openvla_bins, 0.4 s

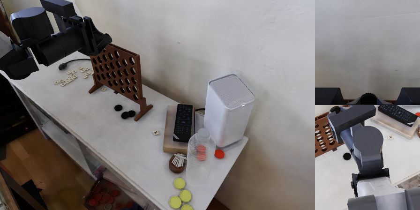R -158 -196 621, 60 -58 55, 80 40 -44, 28. Camera 573, -1 -72 -69

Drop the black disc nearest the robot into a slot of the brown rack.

134 125 135 127 127 128 82
